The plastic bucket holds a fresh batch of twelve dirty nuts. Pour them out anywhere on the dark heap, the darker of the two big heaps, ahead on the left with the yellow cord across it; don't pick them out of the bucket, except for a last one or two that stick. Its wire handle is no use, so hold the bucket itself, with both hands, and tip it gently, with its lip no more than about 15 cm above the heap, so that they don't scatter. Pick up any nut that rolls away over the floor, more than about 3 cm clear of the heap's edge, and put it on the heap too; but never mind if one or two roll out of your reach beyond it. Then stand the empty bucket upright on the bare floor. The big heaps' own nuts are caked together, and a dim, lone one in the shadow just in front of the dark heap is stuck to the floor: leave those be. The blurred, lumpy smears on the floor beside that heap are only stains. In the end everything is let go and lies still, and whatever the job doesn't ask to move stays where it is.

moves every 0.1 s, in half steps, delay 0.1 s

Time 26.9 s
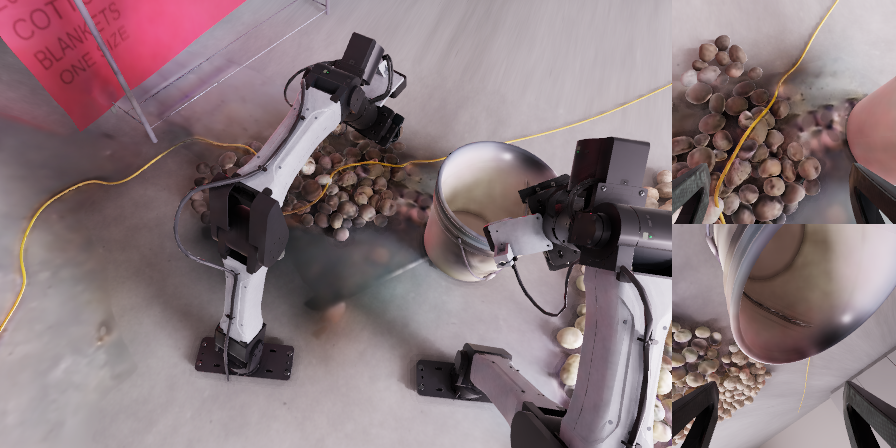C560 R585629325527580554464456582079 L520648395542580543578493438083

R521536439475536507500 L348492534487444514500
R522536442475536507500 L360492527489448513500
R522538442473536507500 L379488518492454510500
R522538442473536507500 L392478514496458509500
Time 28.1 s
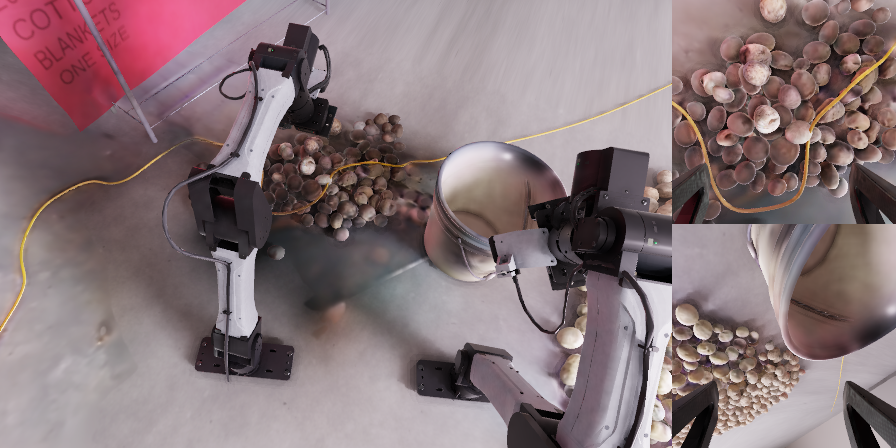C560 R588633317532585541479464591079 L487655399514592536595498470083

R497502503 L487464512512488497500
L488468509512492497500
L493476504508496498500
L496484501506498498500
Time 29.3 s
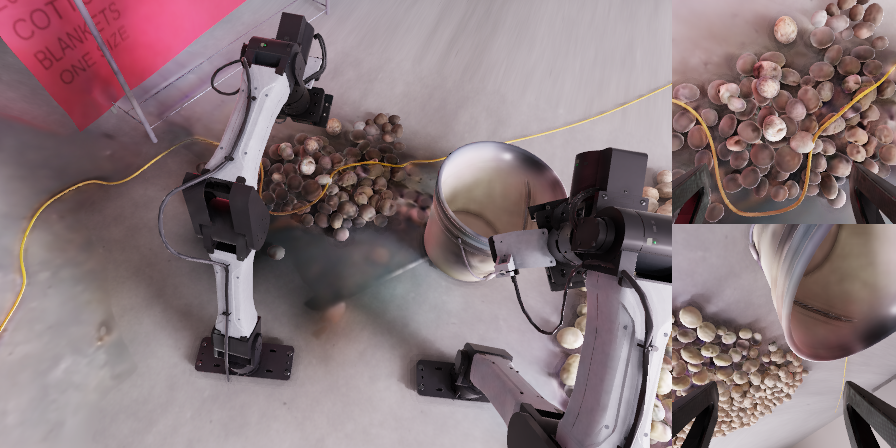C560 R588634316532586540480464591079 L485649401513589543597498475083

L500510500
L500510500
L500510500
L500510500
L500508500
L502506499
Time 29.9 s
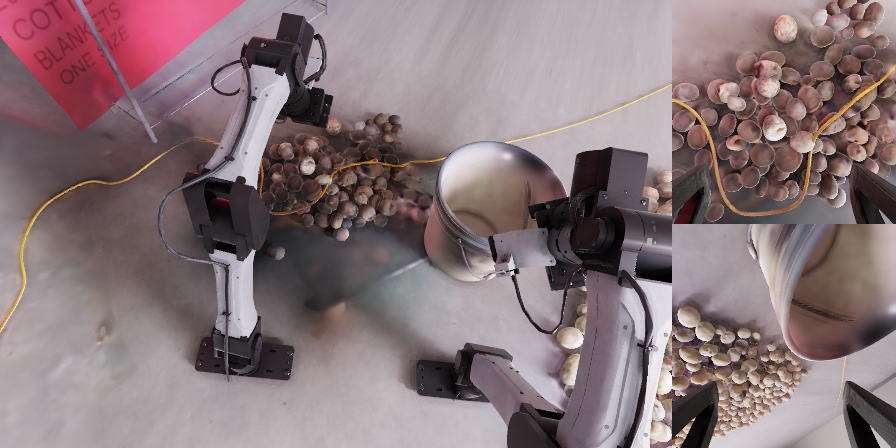C560 R588634317532586541480464591079 L485650400513589543597498475083

L500506500
L509522525502502499490
L516538552506502498490
L524560583510502497494
L531578601514502496500
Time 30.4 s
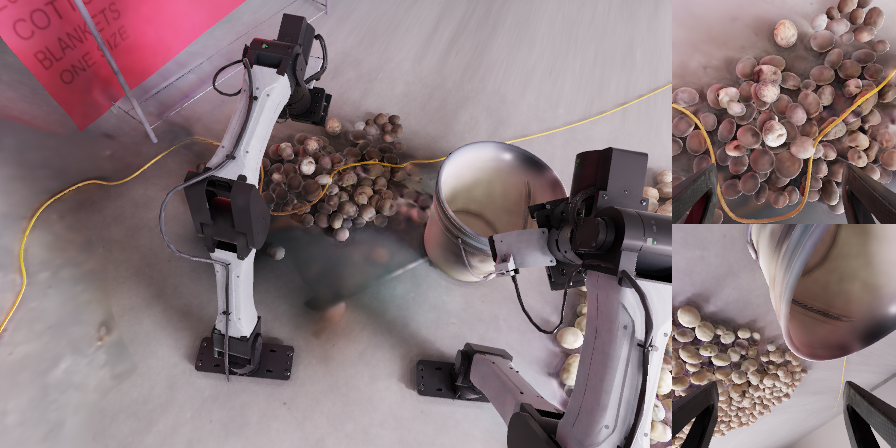C560 R588634317532586541480464591079 L486653405513588545597498475074

L537588616517502495500
L539588624523502494500
L543590629527502493500
L542592627529502492500
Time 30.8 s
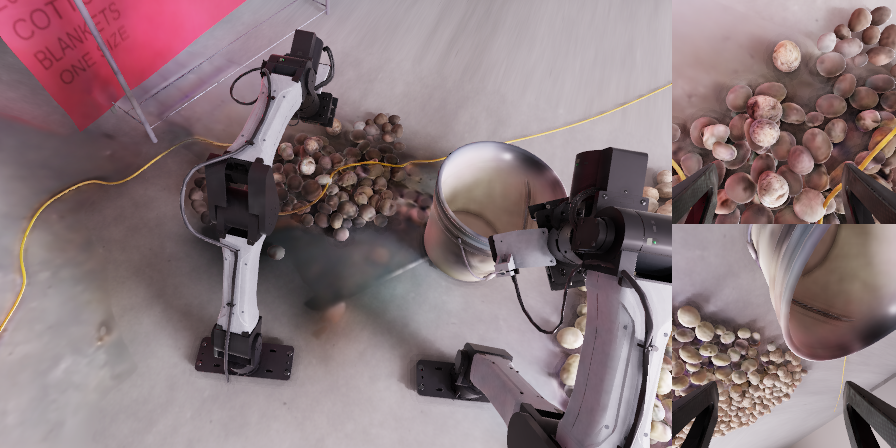C560 R588634317532586541480464591079 L490669421514586550597498475074

L542592617529502492500
L540592610529502492500
L535580594529502492500
L532568582527502493500
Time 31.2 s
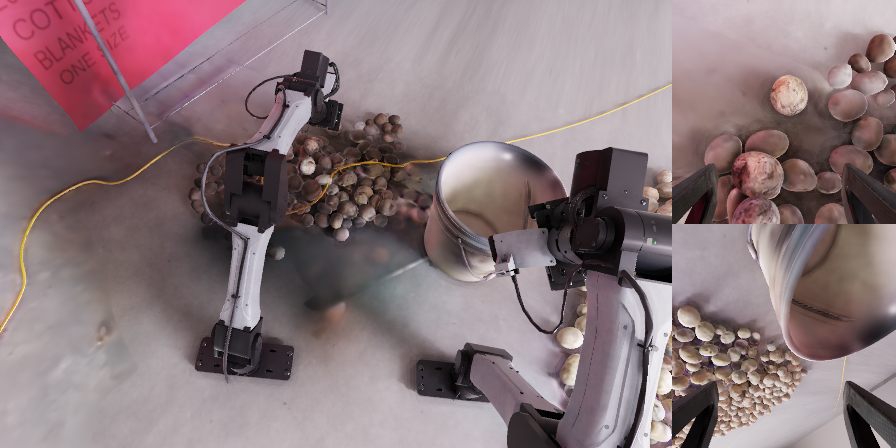C560 R588634317532586541480464591079 L494684435516581557597498475074

L528554567523502494500
L526542557521502494500
L521524540515502496500
L517510526512502497500
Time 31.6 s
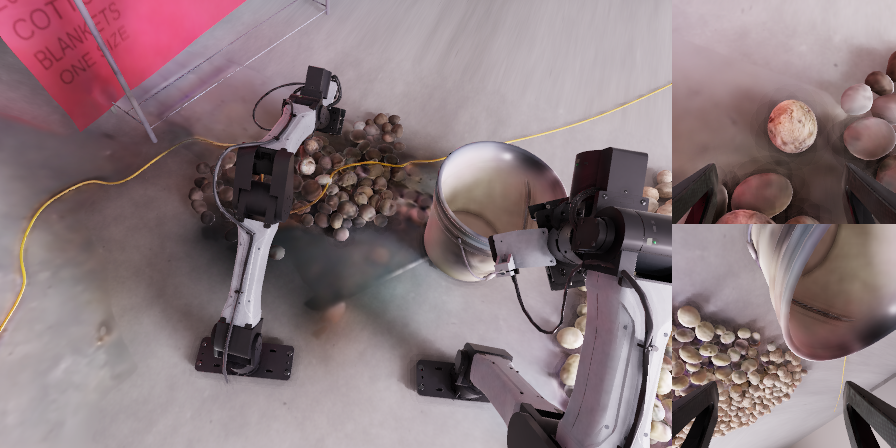C560 R588634317532586541480464591079 L496694443518575563597498475074

L515500517510502497500
L514500513508502498500
L513504511
L512506507
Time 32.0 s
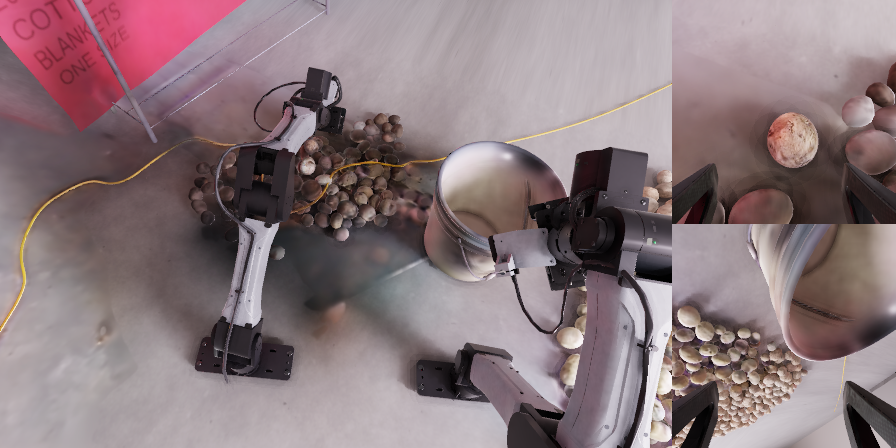C560 R588634317532585541480464591079 L497693445519573566597498475074

L511508503
L509508502
L507506502
L502504501
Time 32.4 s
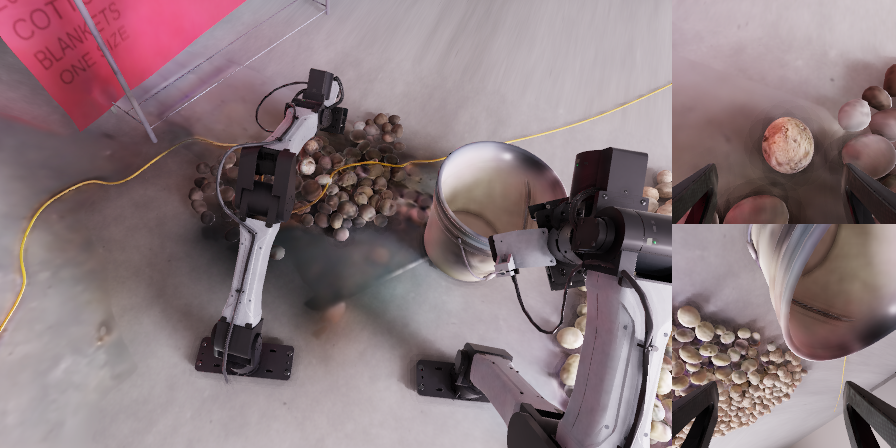C560 R588634317532585541480464591079 L498694445519572567597498474074

hold
L499496502
L499492502
L499492502
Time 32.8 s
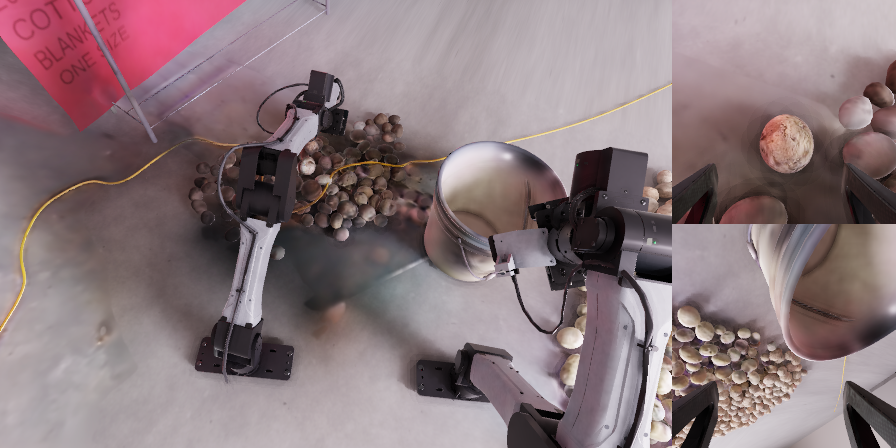C560 R588634317532585541480464591079 L498695445519572566597498474074

L499494502
L501492502
L499494502
L499494502
L500496500
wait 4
L501502502500500500495
L503508503500500500495
L503510505
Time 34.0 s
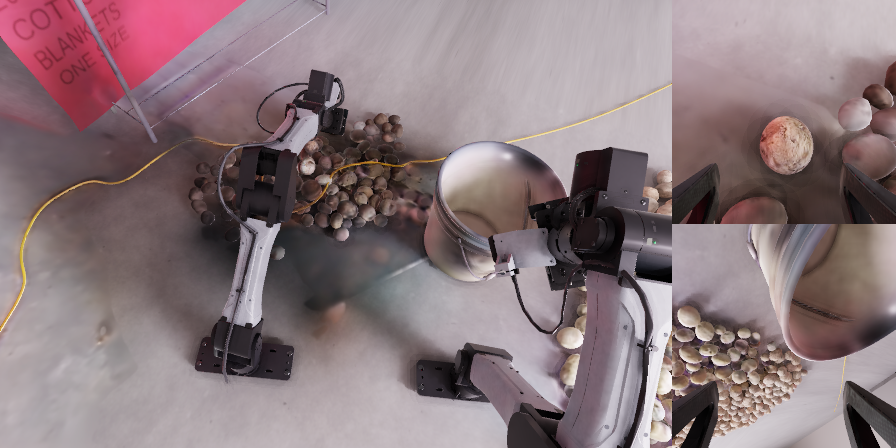C560 R588634317532585541480464591079 L498695446519572567597498474069

L506518507
L506524507
L505526505496500501500
L507526504
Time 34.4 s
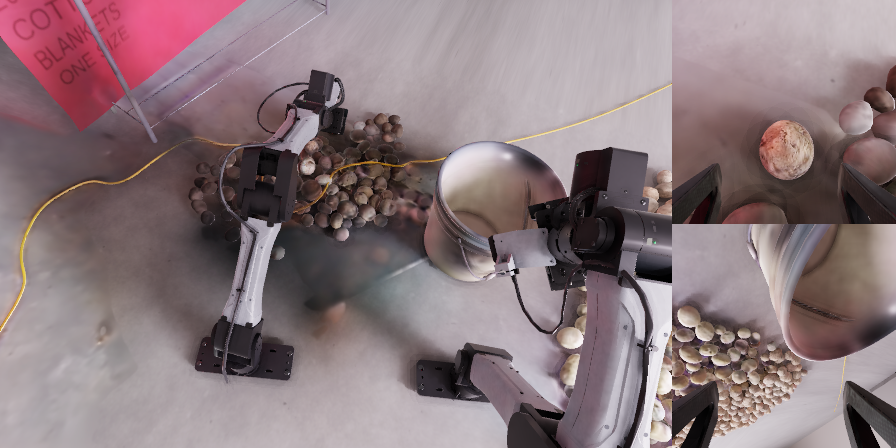C560 R588634317532585541480464591079 L499697447519572567597498474069

L508524506
L506526500
L508530500
L508532500
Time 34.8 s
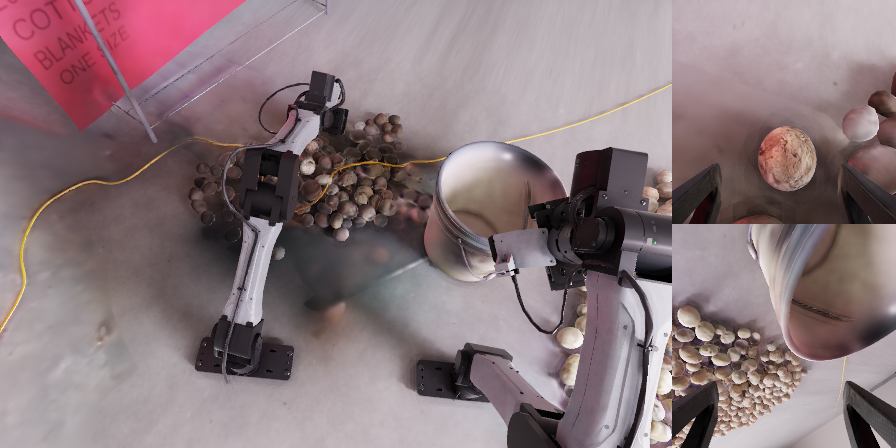C560 R588634317532585541480464591079 L499698448520572567596498474069

L509528502
L509528502
L507526502
L507526502
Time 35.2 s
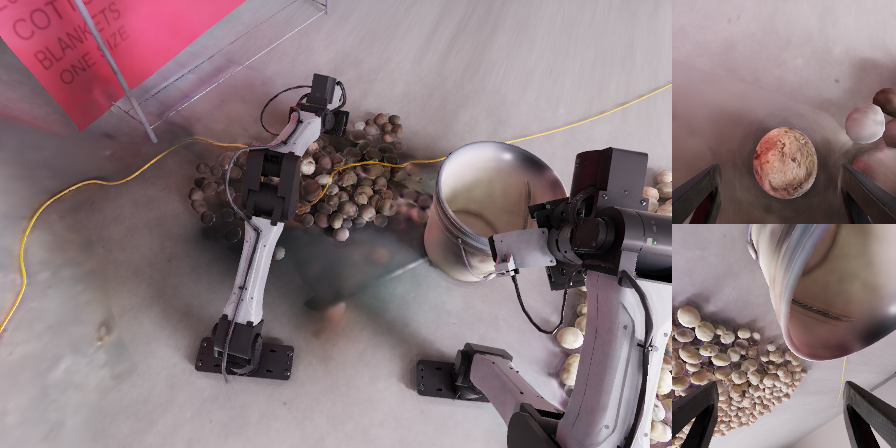C560 R588634317532585541480464591079 L500700449520572567596498474069

L507528502
L507530502
L506528500494498502500
L506530500494498502500
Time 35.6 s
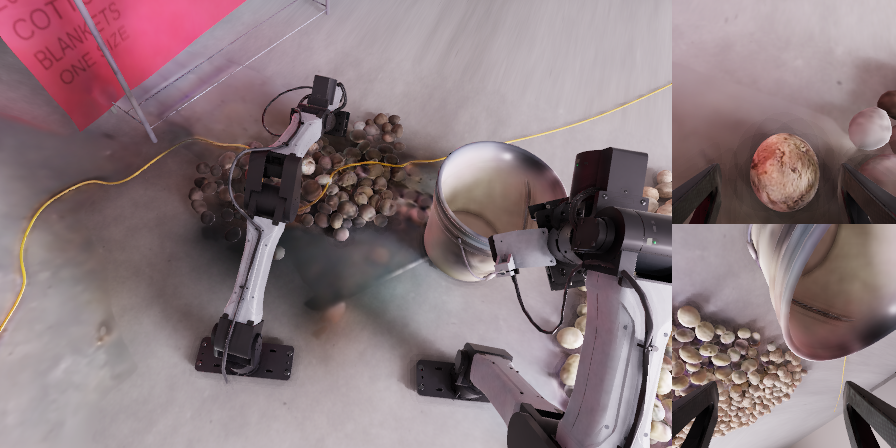C560 R588634317532585541480464591079 L500702451520571567596498473069

L506530500495498503500
L504532499495498503500
L503530495492498502495
L500526492492498502495
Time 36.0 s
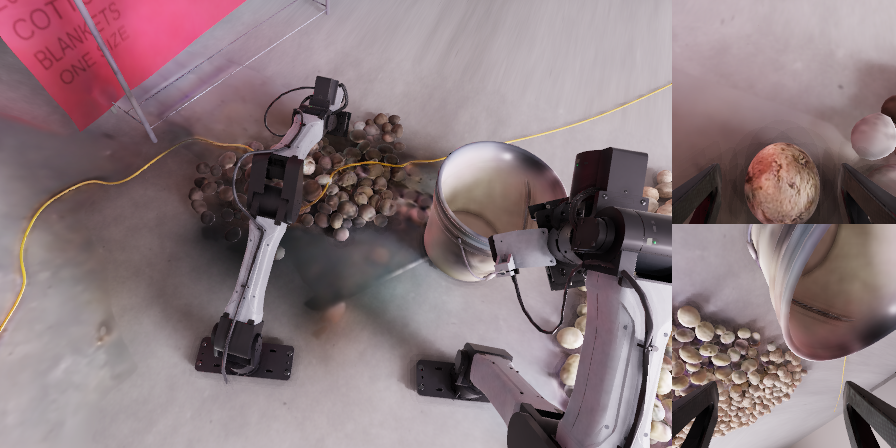C560 R588634317532585541480464591079 L501704452520571568596499473068

L500520492492498502490
L500518492494498502490
L500516492494498502490
L500520492494498502490
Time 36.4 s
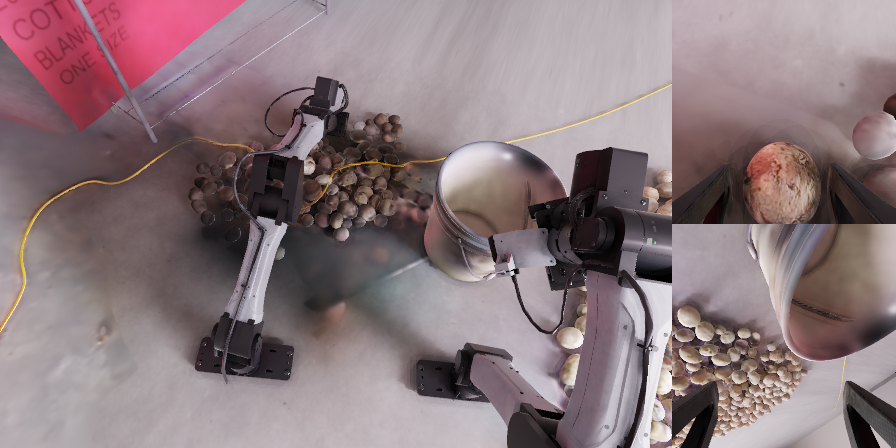C560 R588634317532585541480464591079 L501704452520572567596499473054

L500518492494498502490
L500516494496500501490
L498514494496500501490
L497512497496500501490
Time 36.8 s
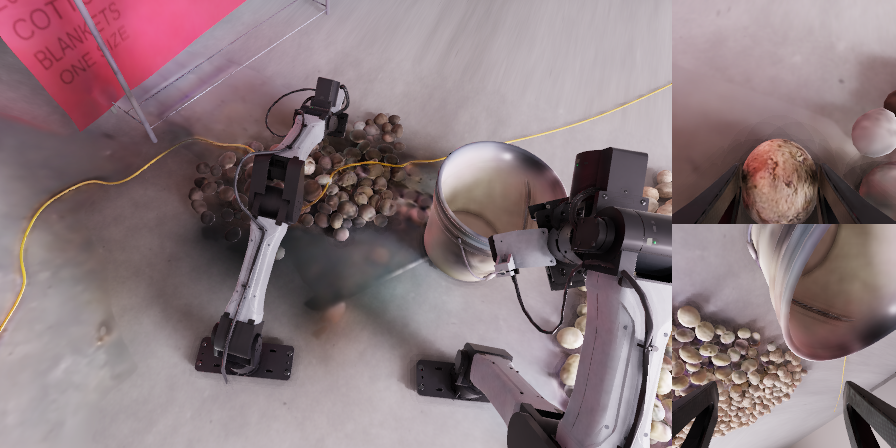C560 R588634317532585541480464591079 L502705452519572567596499474044

L497512497496500501495
L497512497496500501495
L497512497496500501495
L497512497496500501505
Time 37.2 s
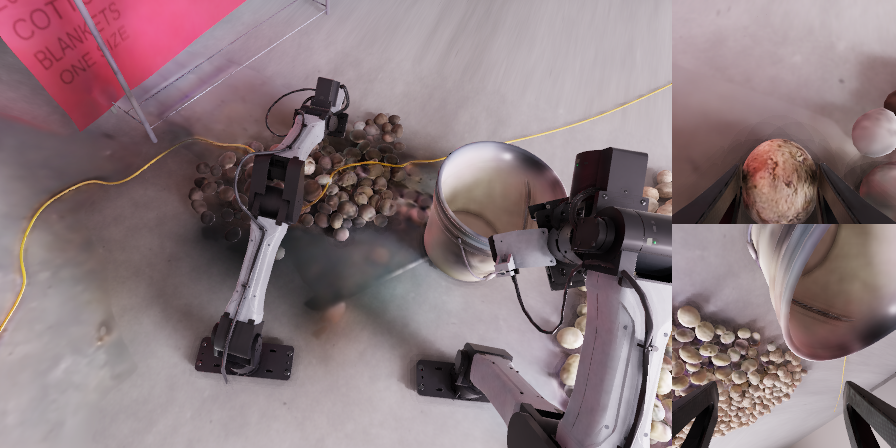C560 R588634317532585541480464591079 L502705452519572566596499474044

L497512497
L497512497
L497510497
L497510497
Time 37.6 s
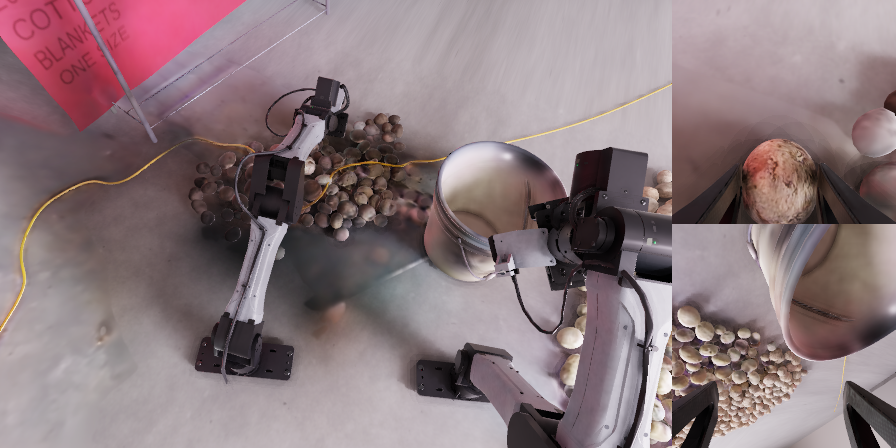C560 R588634317532585541480464591079 L502705452519572566596499474044

L499510496
L499510496
L499510496
L499510496
L499510496
L499510496
L499510496
L500500500500500500500
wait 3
L497470490499498498500
L497438482
L499400459494492493500
L500362436491486488500
L509334409485482481500
L523310401488478476500
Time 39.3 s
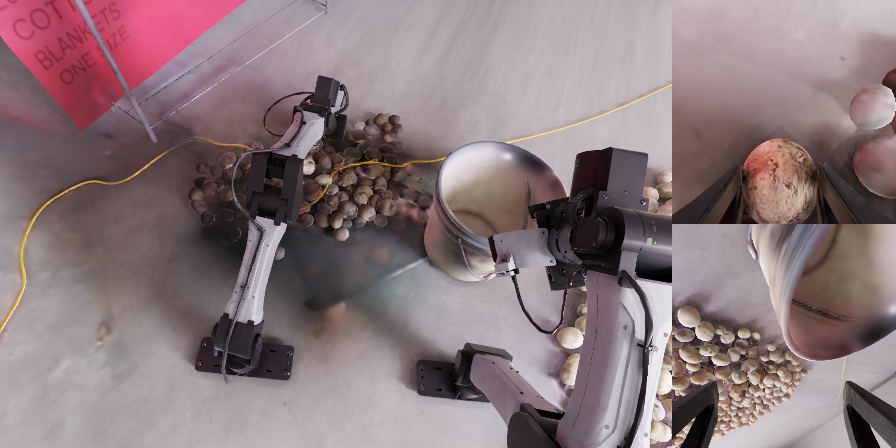C560 R588634317532585541480464591079 L500703443517580557598494479044

L535304391489476476500
L538318380487474474500
L536354370482472478500
L532384365478472481500
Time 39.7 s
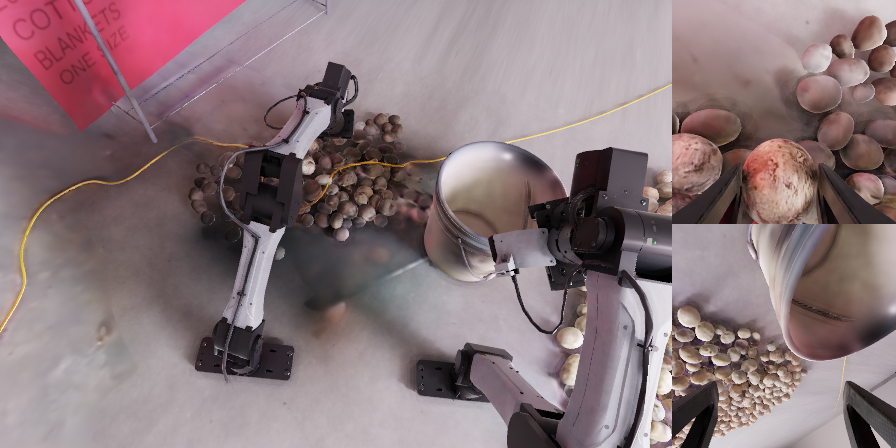C560 R588634317532585541480464591079 L506687424517587545599485492044

L527420369477472483500
L524442372476472488500
L520460395482474488500
L520468418489478490500
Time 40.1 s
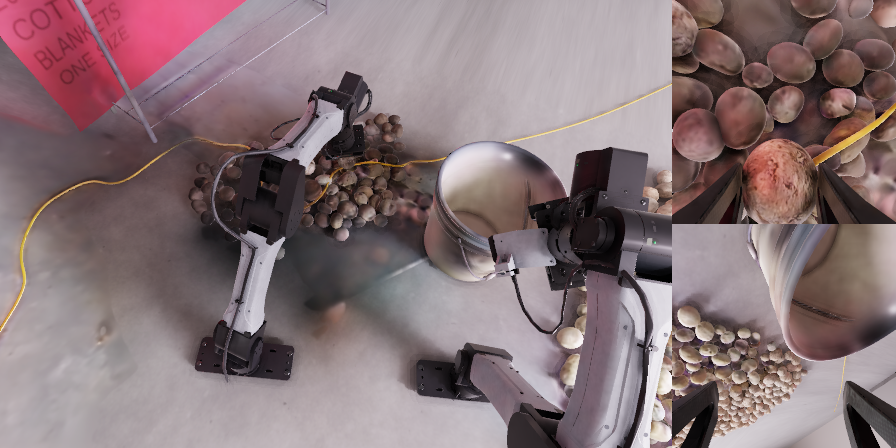C560 R588634317532585541480464591079 L509689404513595528599485505044

L516472444497482490500
L516472459501486489500
L517480462502490491500
L517492462498494494500
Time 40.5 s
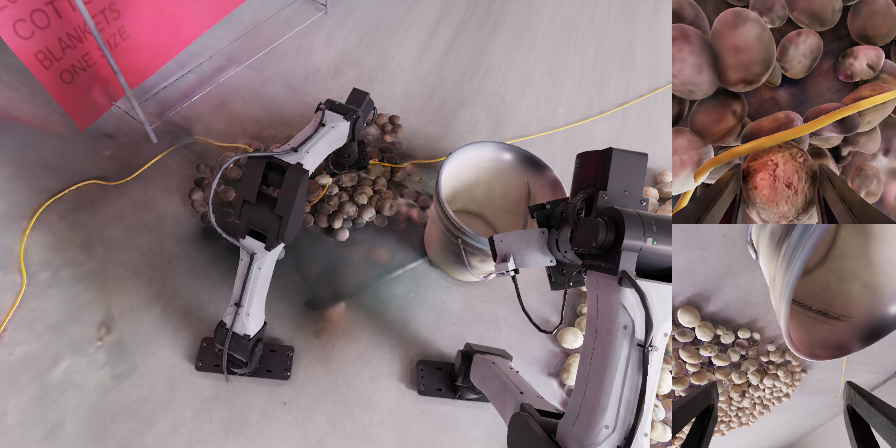C560 R588634317532585541480464591079 L510693396510597522598486516044

L516484475502496493500
L514470490506498492500
L513458503510498491500
L514454505512500491500
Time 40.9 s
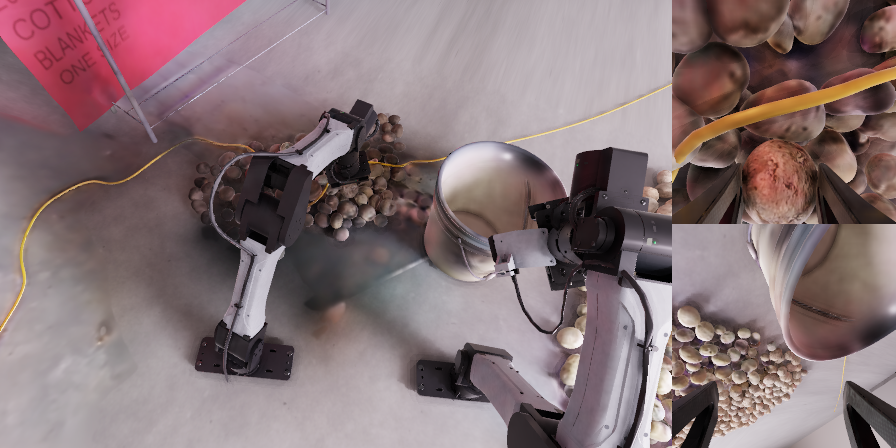C560 R588634317532585541480464591079 L511697391509598517598488518044

L514454505512500491500
L514454505512500491500
L512454505512500491500
L512454505512502491500
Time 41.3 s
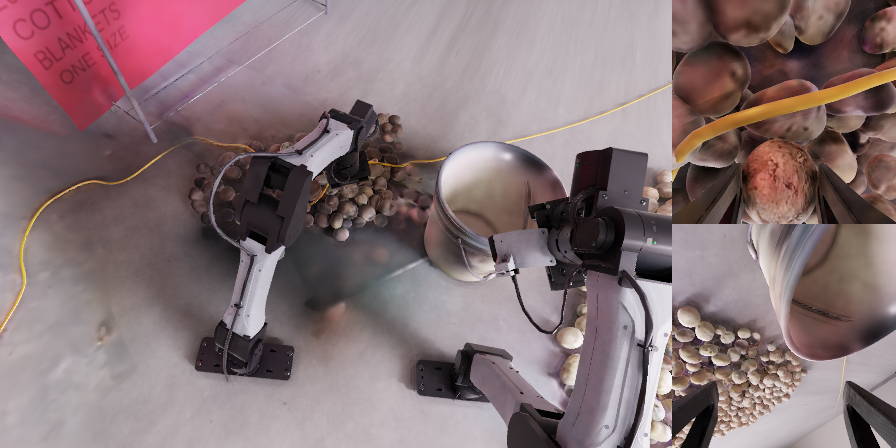C560 R588634317532585541480464591079 L510697390509598518597488519044

L514458507510502491500
L512470507509502494500
L508488508
L499500511
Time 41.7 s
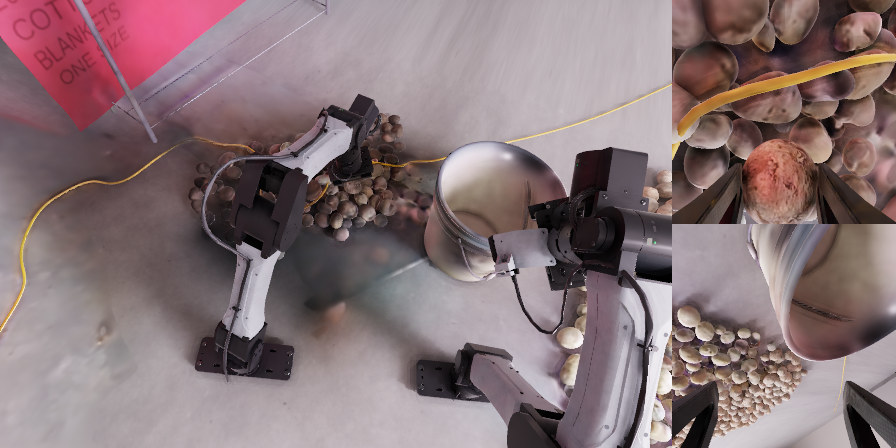C560 R588634317532585541480464591079 L513691390513597521597483517044

L494502510
L494502510
L496502507
L495504505
L497502505
L497502505
L497504503
L497504503
L497504503
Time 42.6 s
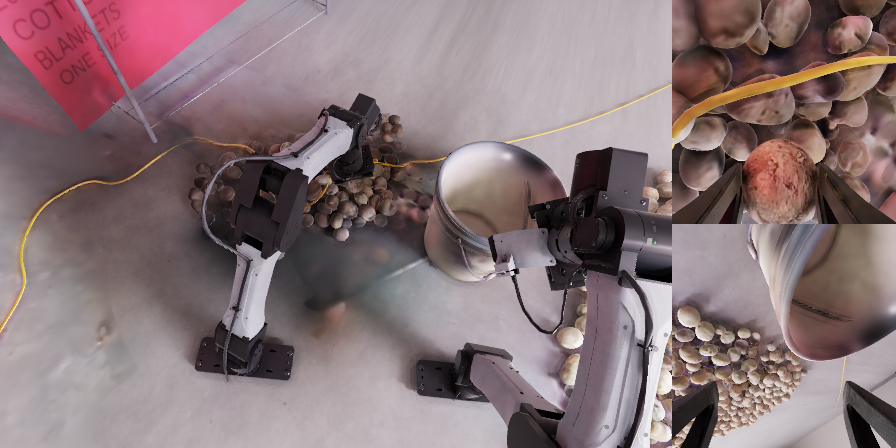C560 R588634317532585541480464591079 L513691390514597522597482517044

L499504502
L498504501
L498506499
L498508499
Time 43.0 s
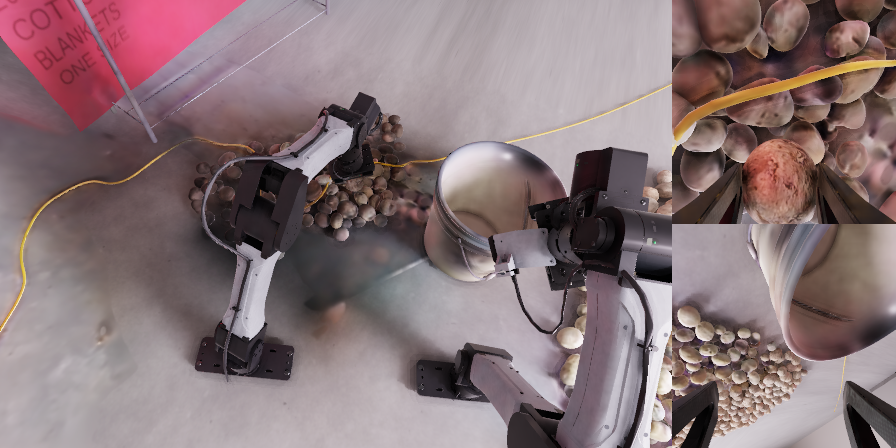C560 R588634317532585541480464591079 L513691391513596523597483517044

L498508499
L498514499
L499520498
L499522498
L499524496
L497530495
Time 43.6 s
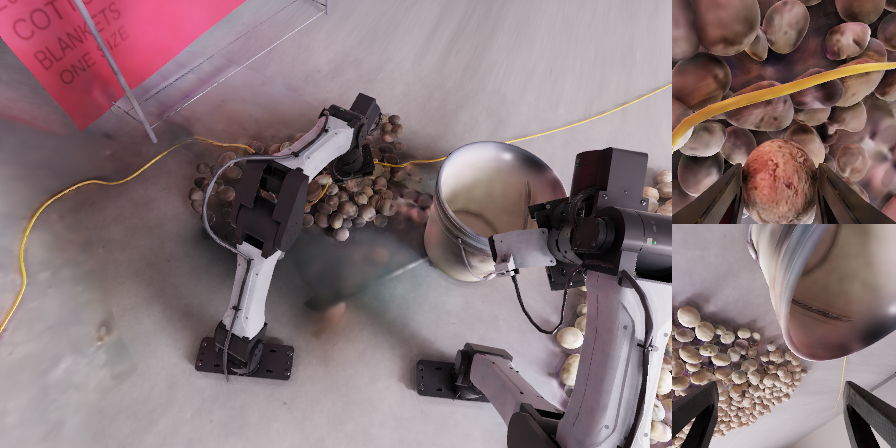C560 R588634317532585541480464591079 L514691392514596524597482517044

L496532493
L496534493
L496534493
L496534493
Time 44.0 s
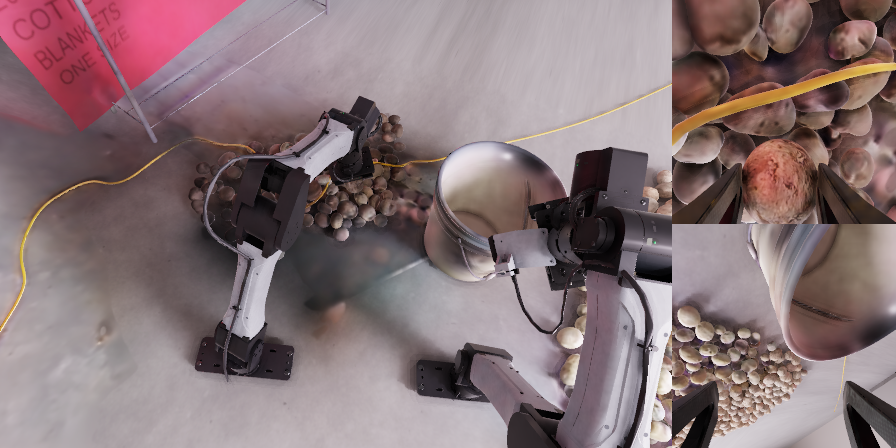C560 R588634317532585541480464591079 L514694392514596524597482517044

L496534493
L495536491
L495538491
L497540488494500502500
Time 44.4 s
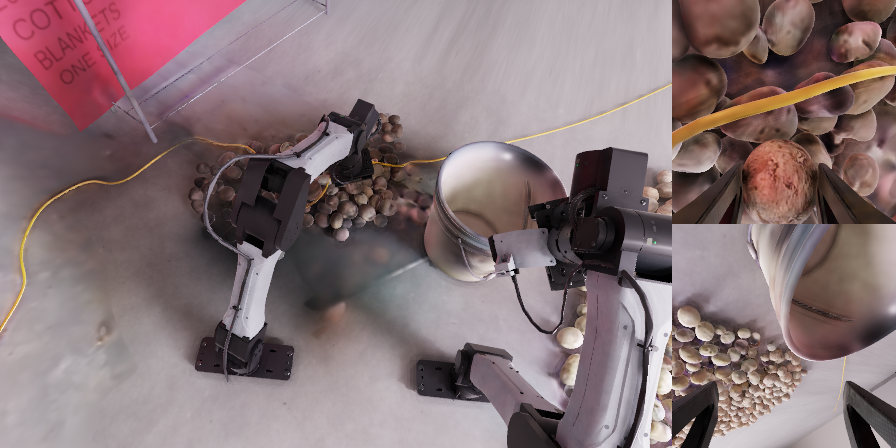C560 R588634317532585541480464591079 L514696392514596525597481517044

L496542486492500502500
L496544486492500502500
L500500500500500500500
hold
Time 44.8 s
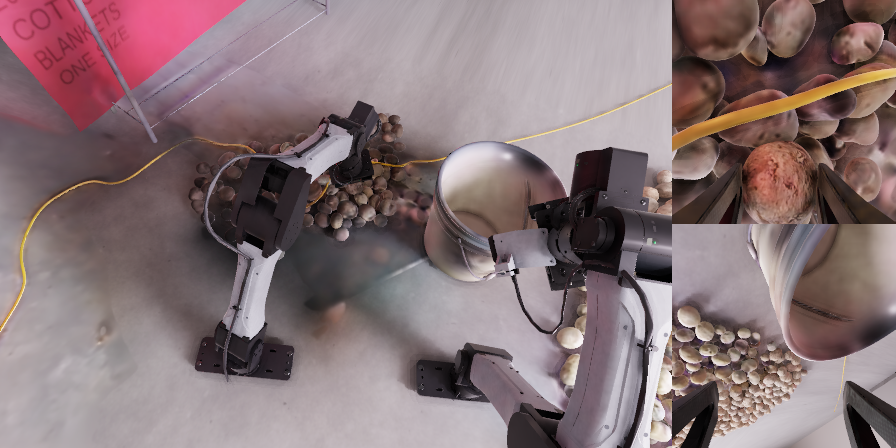C560 R588634317532585541480464591079 L514697393514596525597481517044

hold
hold
L500502500500500500522
L500502500500500500522
L500502500500500500514
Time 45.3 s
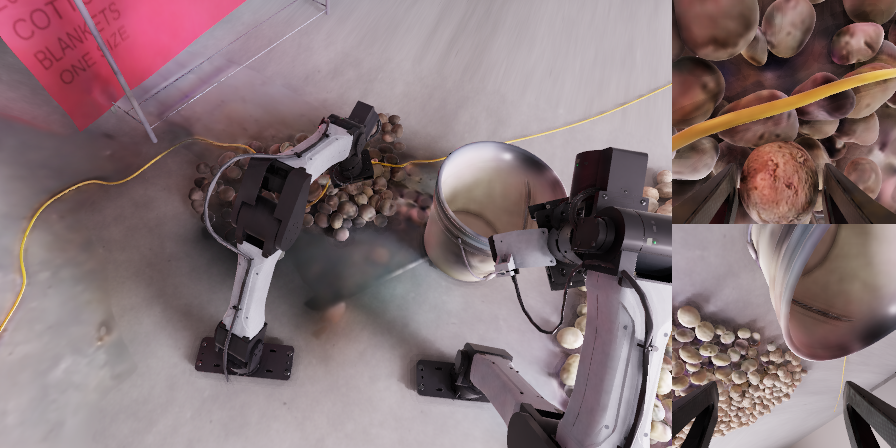C560 R588634317532585541480464591079 L514696393514596525597481517064

hold
hold
hold
L499470496
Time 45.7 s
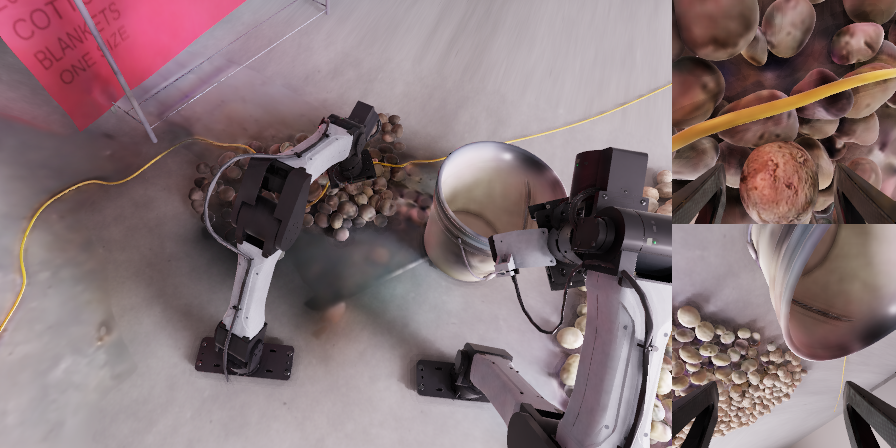C560 R588634317532585541480464591079 L514696393514596525597481517065

L496440493
L494394487
L490362480
L469346471505512503500
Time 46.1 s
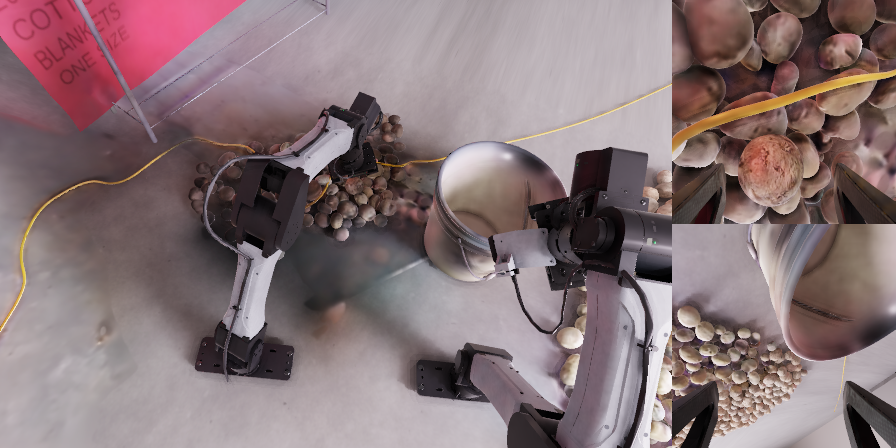C560 R588634317532585541480464591079 L515686394515595526597480516065

L450342461508522506500
L426358454516538512500
L415372454523550517500
L420400455526556520534
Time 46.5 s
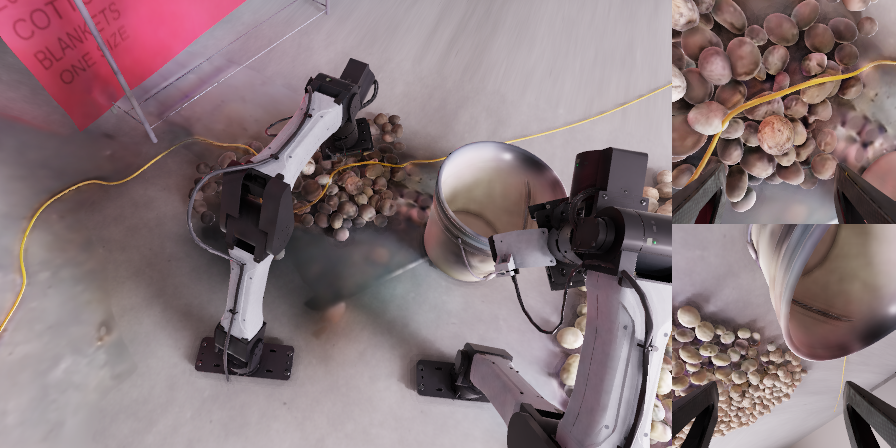C560 R588634317532585541480464591079 L506665392516593533598482503065

L428426455527556522534
L444452461522552521518
L454462469522546519500
L468464480523540515500
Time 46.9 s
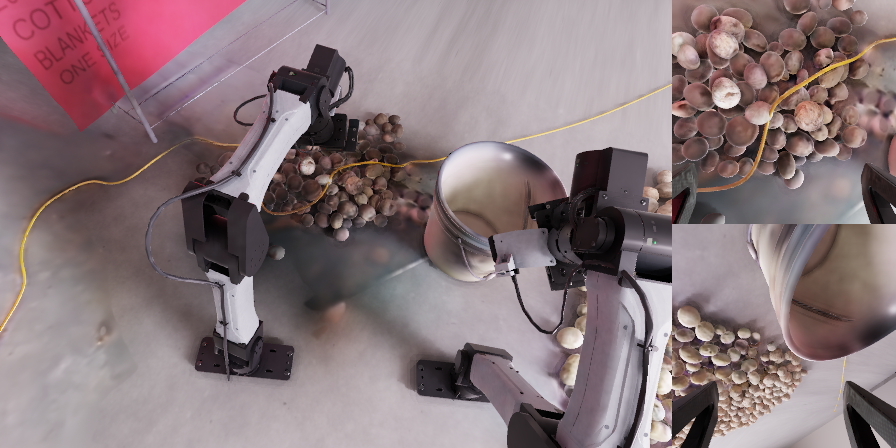C560 R588634317532585541480464591079 L496656387516591538598490482097

L473464482522536513500
L484468488517526508500
L494476491514518505500
L500482494509512502500
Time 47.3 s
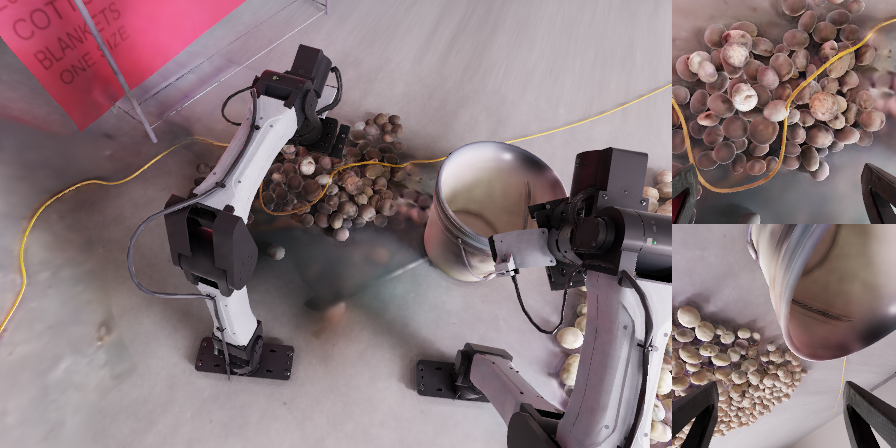C560 R588634317532585541480464591079 L492653385516589542595498467097

L502486493506508500500
L502486491506506498500
L502486491506504498500
L502486493505504497500
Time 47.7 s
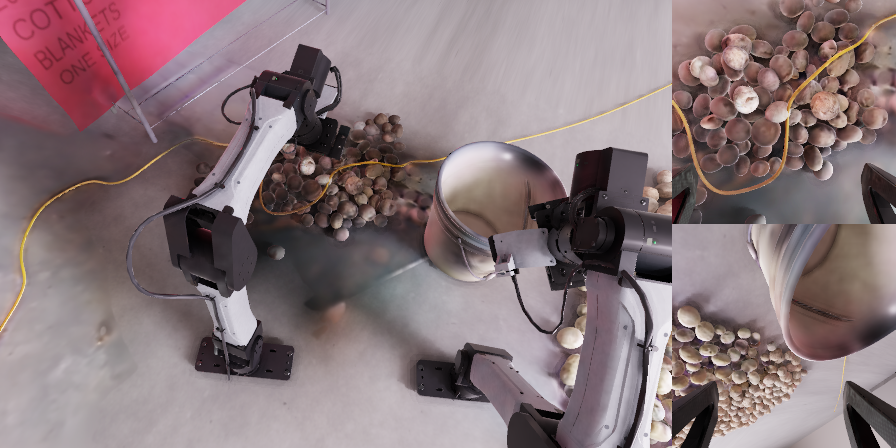C560 R588634317532585541480464591079 L492653385516589543594500465097

L503488495
L504494499
hold
L502504499
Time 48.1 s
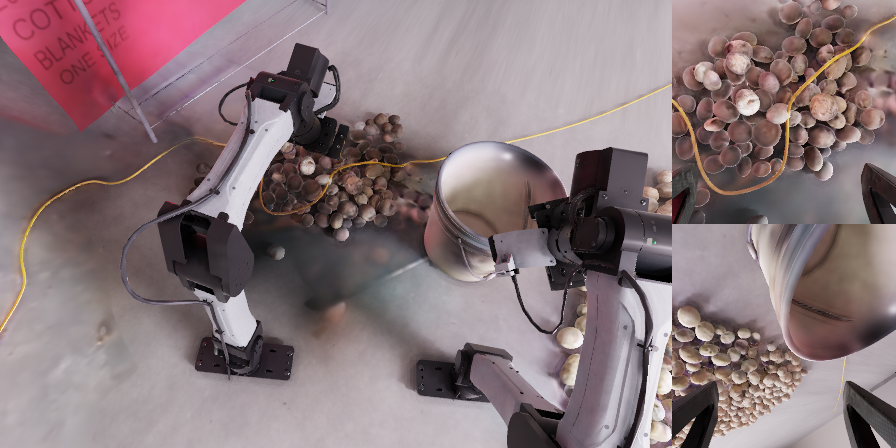C560 R588634317532585541480464591079 L492651384517588545593500464097

hold
hold
hold
hold
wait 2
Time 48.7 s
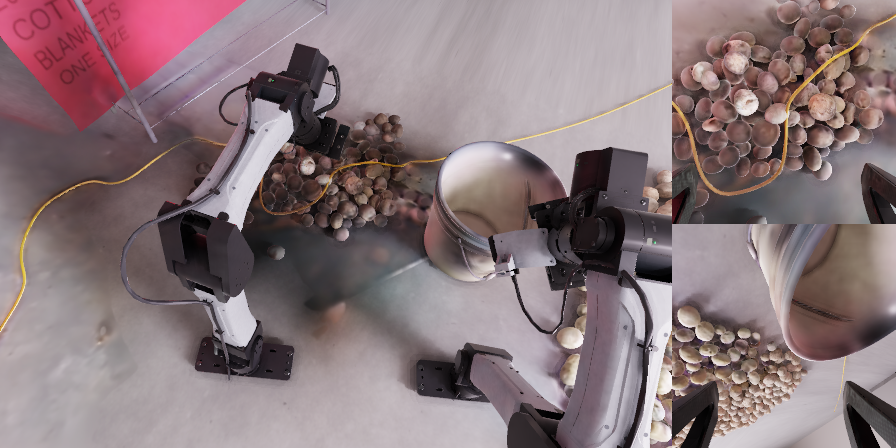C560 R588634317532585541480464591079 L492651384518588545593499464097

hold
hold
hold
hold
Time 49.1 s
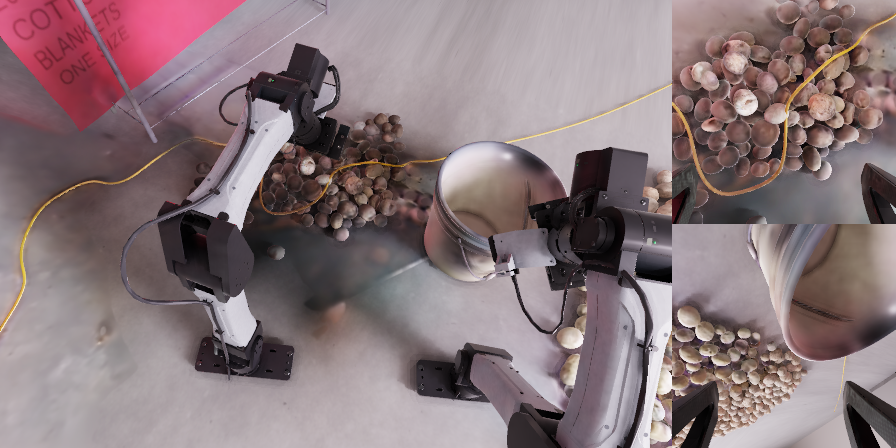C560 R588634317532586541480464591079 L492651384518588545593499464097

hold
hold
hold
hold
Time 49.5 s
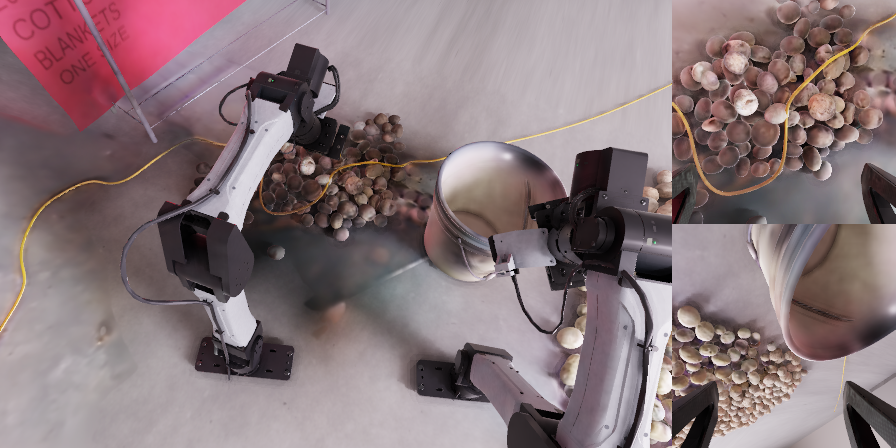C560 R588634317532585541480464591079 L492651384518588545593499464097

hold
hold
hold
hold
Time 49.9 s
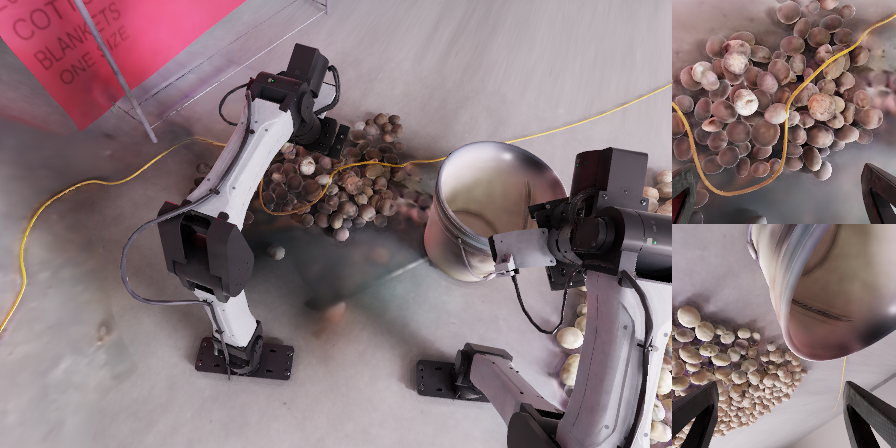C560 R588634317532585541480464591079 L492651384518588545593499464097

done
